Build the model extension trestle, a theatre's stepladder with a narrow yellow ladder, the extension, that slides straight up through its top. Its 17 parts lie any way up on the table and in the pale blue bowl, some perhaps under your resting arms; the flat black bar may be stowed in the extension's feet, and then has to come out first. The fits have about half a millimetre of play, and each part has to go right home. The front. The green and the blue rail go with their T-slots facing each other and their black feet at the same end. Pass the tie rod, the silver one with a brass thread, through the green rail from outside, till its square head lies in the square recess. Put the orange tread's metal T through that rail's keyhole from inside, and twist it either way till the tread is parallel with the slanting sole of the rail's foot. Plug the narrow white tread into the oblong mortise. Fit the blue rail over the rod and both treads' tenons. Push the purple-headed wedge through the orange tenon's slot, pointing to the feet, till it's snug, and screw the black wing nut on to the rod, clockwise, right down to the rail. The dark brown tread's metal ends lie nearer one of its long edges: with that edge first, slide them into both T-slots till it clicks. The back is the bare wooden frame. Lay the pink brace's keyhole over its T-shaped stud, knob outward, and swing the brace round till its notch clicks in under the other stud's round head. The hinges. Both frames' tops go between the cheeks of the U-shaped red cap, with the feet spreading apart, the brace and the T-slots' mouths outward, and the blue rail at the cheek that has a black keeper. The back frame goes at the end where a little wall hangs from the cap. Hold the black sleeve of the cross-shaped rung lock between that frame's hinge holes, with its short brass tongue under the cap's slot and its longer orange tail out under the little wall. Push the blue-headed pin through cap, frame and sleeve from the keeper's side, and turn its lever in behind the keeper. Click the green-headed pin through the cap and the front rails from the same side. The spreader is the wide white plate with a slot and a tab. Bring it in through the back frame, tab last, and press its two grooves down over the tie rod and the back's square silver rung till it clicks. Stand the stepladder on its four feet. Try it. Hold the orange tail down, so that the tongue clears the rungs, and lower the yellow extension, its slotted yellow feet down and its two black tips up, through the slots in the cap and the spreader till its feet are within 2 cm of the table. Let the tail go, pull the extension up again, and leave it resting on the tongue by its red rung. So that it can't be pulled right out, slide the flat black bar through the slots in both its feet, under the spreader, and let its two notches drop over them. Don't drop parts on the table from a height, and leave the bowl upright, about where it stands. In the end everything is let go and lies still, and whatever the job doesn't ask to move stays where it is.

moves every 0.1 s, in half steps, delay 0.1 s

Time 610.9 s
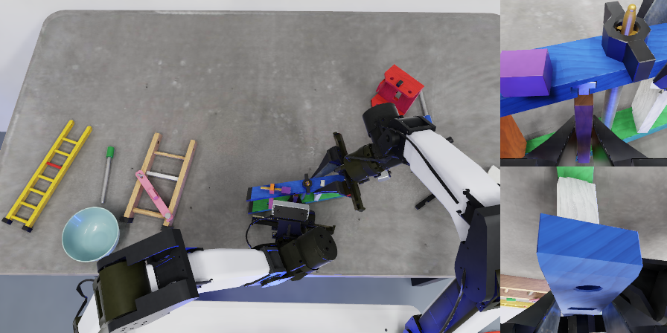C566 R530684322431571488517500401026 L523696319514547587599499484009

R497500443469498500490 L488468532512486490492
R496498439467498501490 L487466535514484490492
R496498433465498499490 L487464537514484490492
R494498427461498501490 L486462539515482487492
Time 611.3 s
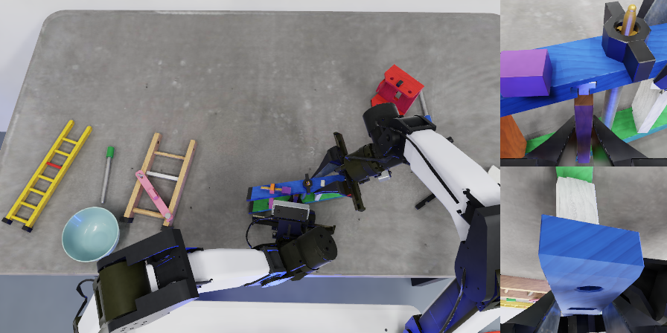C566 R530684322431571488517500401026 L523696319514547587599499484009

R495498422459498501490 L484460540515482487492
R493498423459498501490 L484460540515482487492
R494498425459496501490 L484460540515482487492
R494496427461496502490 L484460540515480487492
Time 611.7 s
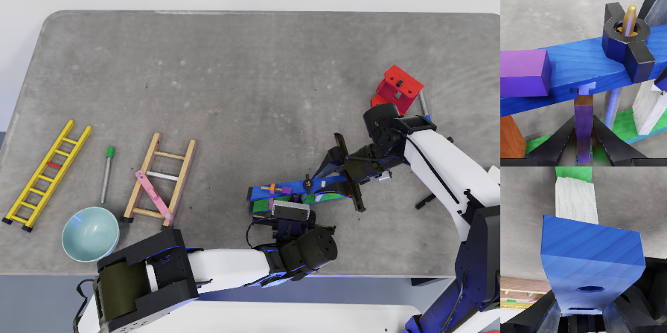C566 R530684322431571487516498401026 L523696319515547587599499484009

R492496427461496502490 L482460540515480487492
R492498427463496502490 L482460540516480489492
R492496427463496502490 L483460542516480489492
R492498427463496502490 L483460542516480489492
R492498427463496502490 L483460542516480489492
R492494442470498504490 L484472531513484494492
R492492457478498504490 L485484521510488497492
R492492471485498506490 L485494513505492503492
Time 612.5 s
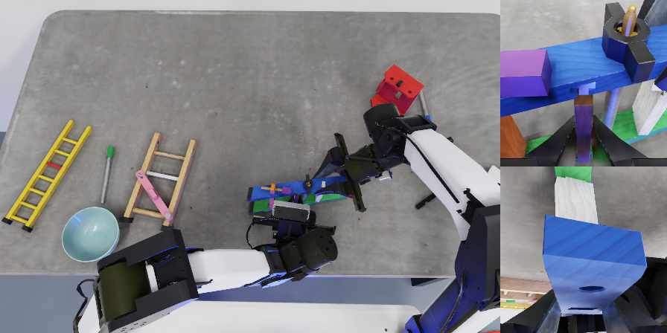C566 R530684322431571487516498401026 L523696319515547587599499484009

R491490484491500507490 L487504504502494506492
R491488498498500507490 L487504506504494505492
R493486512505500509490 L488502508504494505492
R493486510504500507490 L488502510503496503531
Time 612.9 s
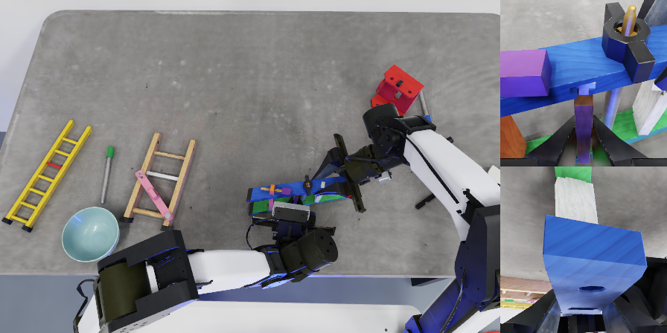C566 R530684322431571487517499401026 L523696319514547587599500485009

R493488506504502507490 L491502507503496503531
R493488506504502507490 L495502504501498502523
R494486510504502507490 L499504498499500502505
R495486512504502507490 L505506496
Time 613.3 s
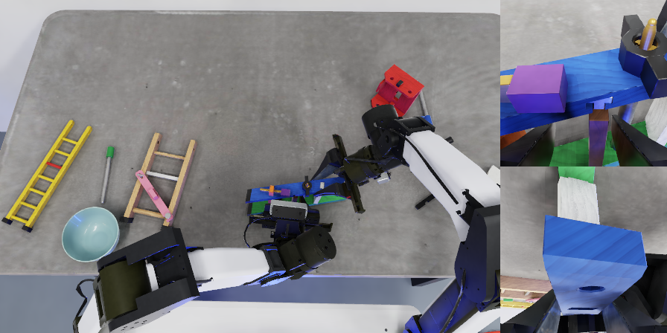C566 R529684321431571487517499401026 L521696321510545589599502488038

R494486510504502507490 L505506496
R494486510504502507490 L505504496
R494488502500500506490 L502492477
R494488493495500505490 L501480458
R494490487491500505490 L498472449
